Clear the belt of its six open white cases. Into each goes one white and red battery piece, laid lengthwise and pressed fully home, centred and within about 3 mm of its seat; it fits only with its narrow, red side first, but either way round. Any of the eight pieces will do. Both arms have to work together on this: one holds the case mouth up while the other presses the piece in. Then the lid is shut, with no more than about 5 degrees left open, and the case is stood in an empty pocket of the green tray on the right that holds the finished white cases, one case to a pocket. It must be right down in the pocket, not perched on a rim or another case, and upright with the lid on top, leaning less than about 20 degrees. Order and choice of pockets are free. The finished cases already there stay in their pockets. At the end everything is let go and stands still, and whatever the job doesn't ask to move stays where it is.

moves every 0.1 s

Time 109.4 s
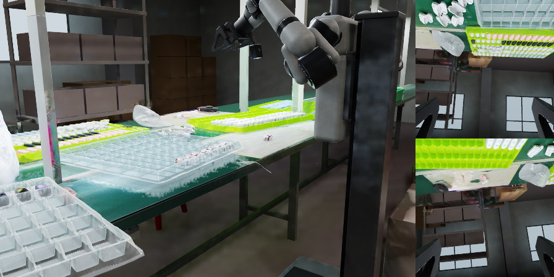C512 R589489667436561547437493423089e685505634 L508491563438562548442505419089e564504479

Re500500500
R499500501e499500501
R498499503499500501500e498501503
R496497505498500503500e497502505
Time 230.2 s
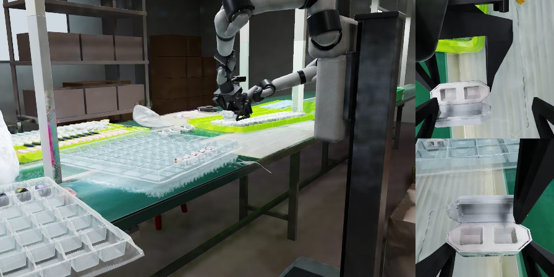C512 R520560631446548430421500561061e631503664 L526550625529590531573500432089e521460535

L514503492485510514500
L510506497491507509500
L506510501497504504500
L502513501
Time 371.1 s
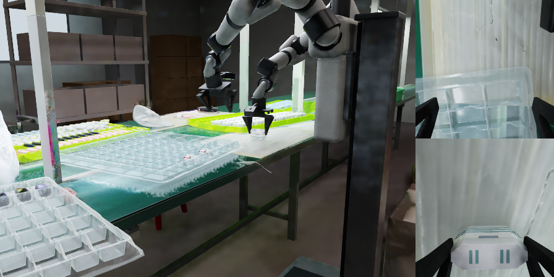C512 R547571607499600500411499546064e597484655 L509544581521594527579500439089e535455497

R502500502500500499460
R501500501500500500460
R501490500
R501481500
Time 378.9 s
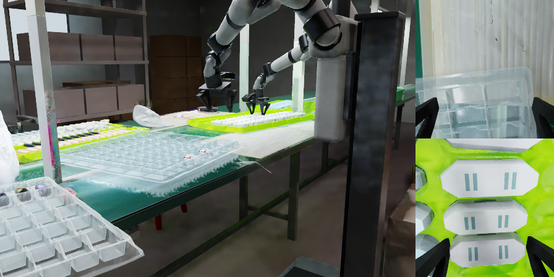C512 R564571732499600501432499574071e610480664 L509544581521594527579500439089e535455497

R501503498
R501497498
R501490499
R501484499
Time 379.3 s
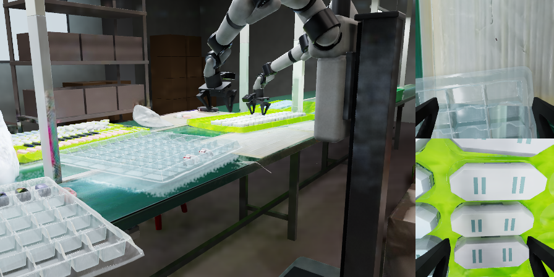C512 R564571731500600500431500573071e610480664 L509544581521594527579500439089e535455497

R500479503
R500482505
R500488506
R497492503501501501471
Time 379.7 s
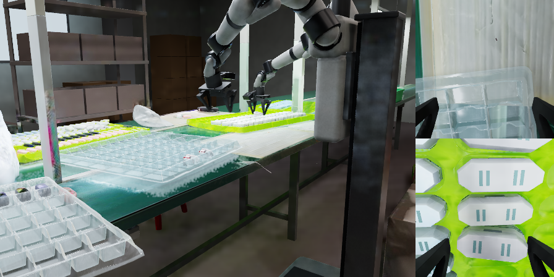C512 R565568731500600500432500573067e612477665 L509544581521594527579500439089e535455497

R495493502501500501471
R498499501500500500480
R498504503501501501480
R499508503501501501480
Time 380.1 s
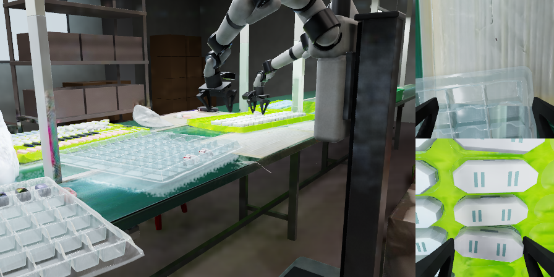C512 R564568731500600500432500573063e612477665 L509544581521594527579500439089e535455497

R498510501
R500509502
R500507502
R501497502
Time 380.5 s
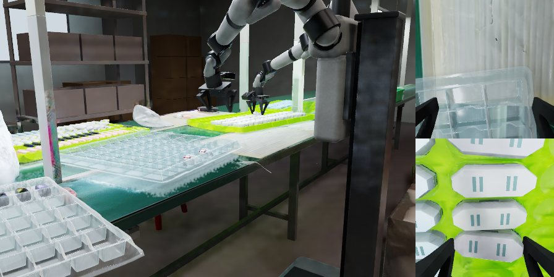C512 R563568731500600499432501573063e611478665 L509544581521594527579500439089e535455497

R501487502
R501474502501500500518
R500461504500500500518
R500452505500501501515
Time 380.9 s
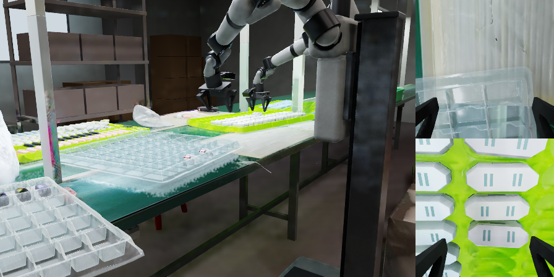C512 R564564729502600499431502572077e614474665 L509544581521594527579500439089e535455497

R498446508502502502500
R498462506
R497480506
R498493503
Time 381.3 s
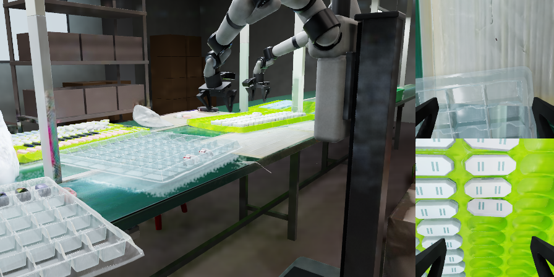C512 R564551731501600501432500573079e617467665 L509544581521594527579500439089e535455497

R498495502
R498495502
R497494502
R498495502
R498496501
R499497501
R500498501
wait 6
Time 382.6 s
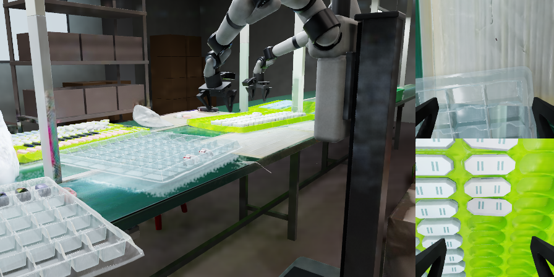C512 R564551731501600501432500573079e617467665 L509544581521594527579500439089e535455497

hold
R500508501497500503495
R500515501495501506495
R503521500494501505500
R503520496496500502500
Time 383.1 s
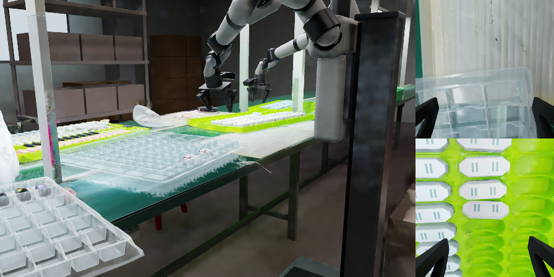C512 R565553733494600495434499575074e617470666 L509544581521594527579500439089e535455497

R500515496497500502500
R497512497497499502500
R497512497497499503500
R501515496497500501500
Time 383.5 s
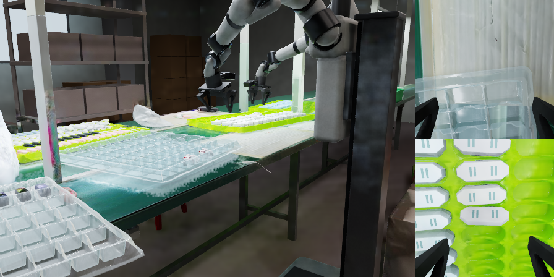C512 R564555733489599493434498575074e616472666 L509544581521594527579500439089e535455497

R500514497497500502500
R500513498497500502500
R500513496
R500511495
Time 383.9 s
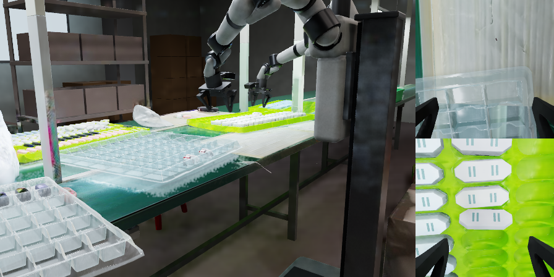C512 R564558733487599490435499576074e615475666 L509544581521594527579500439089e535455497

R498506496
R499504498
R500504497
R500505497
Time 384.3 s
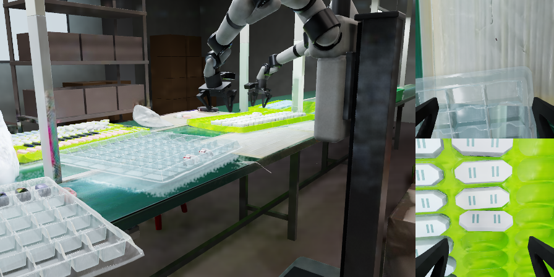C512 R564559733487599490435499576074e615475666 L509544581521594527579500439089e535455497

R500504498
R498502498
hold
hold
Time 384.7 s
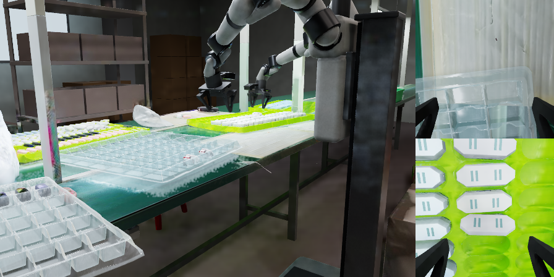C512 R564560732487599489434500575074e614476666 L509544581521594527579500439089e535455497

hold
R501504500506501493500
R501508501512503486500
R494506500514503485500
R488500501514502486500
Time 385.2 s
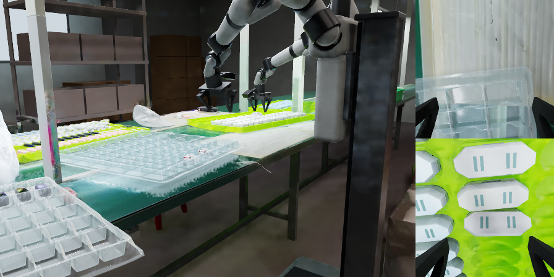C512 R566565732507600503438502579074e612475664 L509544581521594527579500439089e535455497

R491504501510501490500
R493510500506500495500
R497512501
R502513501
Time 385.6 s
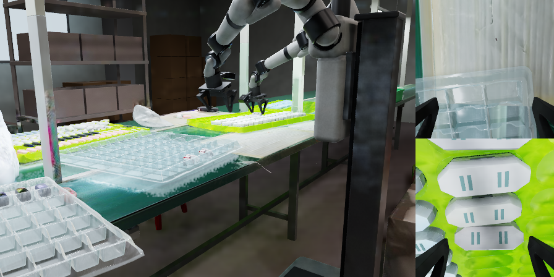C512 R564568732514598511438500578074e607477662 L509544581521594527579500439089e535455497

R501511501
R498509501
R498506500
R499503499
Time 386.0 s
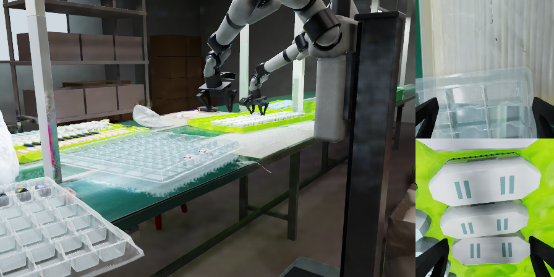C512 R564571732514598511439500579074e605479662 L509544581521594527579500439089e535455497

R499500500500500501460
R499499502500500501460
R499499501500500501460
R499500500500500501460
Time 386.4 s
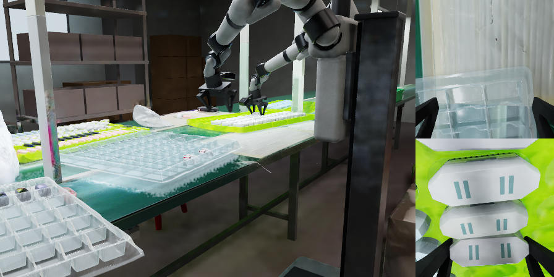C512 R564571733514598511438500579064e605479662 L509544581521594527579500439089e535455497

R500499501500500500460
R499493500
R500487500
R499480500
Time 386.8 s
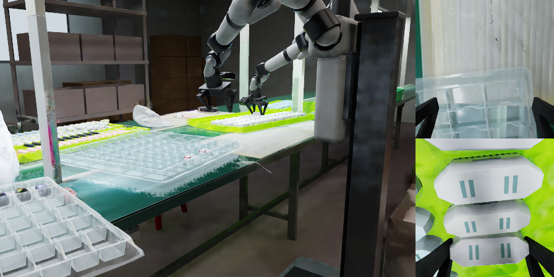C512 R564570732514598511438501578064e606478662 L509544581521594527579500439089e535455497

R498474501
R498481503
R500491503
R502498501
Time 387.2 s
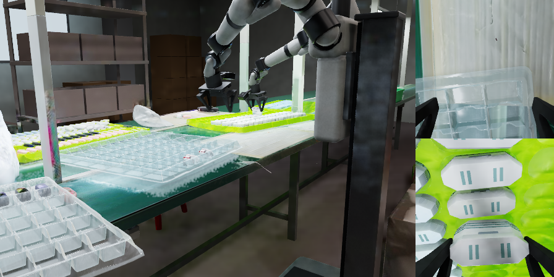C512 R563564732513599511437500578064e608475663 L509544581521594527579500439089e535455497

R502499500
R502498501
R503499501
R502499501
R502499501
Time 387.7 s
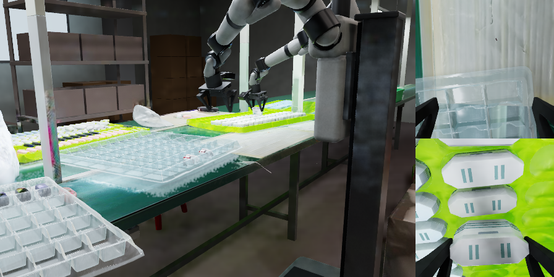C512 R563564732514598511438500578064e608474663 L509544581521594527579500439089e535455497

hold
hold
hold
R499496499494499508490
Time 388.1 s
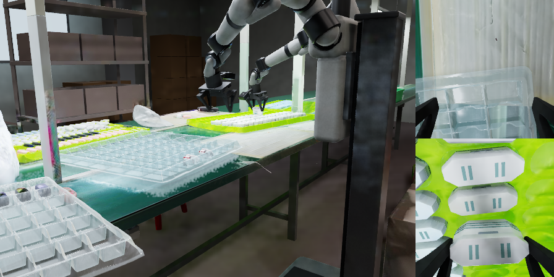C512 R563564732512599509438500578064e609474663 L509544581521594527579500439089e535455497

R499490499487498517490
R505486503484498520490
R509488503484499519490
R508496500485499517490
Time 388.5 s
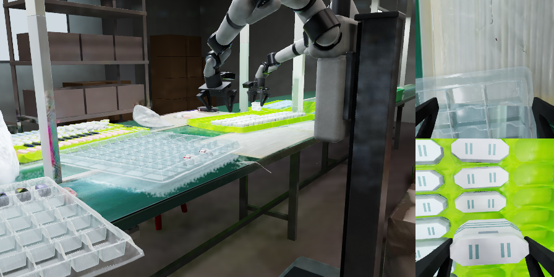C512 R562557732487599490435499576064e615474666 L509544581521594527579500439089e535455497

R504499498486498515490
R504509498491498509490
R502521494495498504490
R500520491497498500490
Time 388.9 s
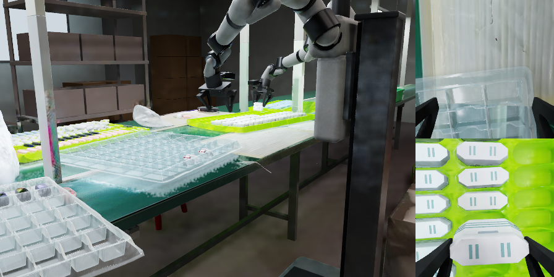C512 R565559733472593477436500577064e616481668 L509544581521594527579500439089e535455497

R497509494
R496500498
R496499499
R496500499
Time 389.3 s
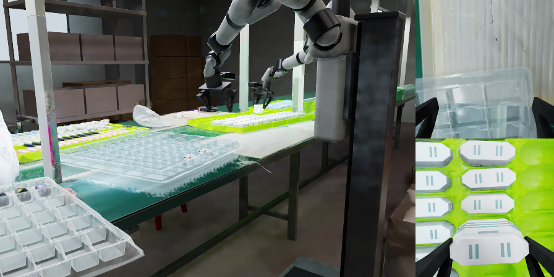C512 R565560732473593476435501576064e616483668 L509544581521594527579500439089e535455497

R496499499
R497500499
hold
hold
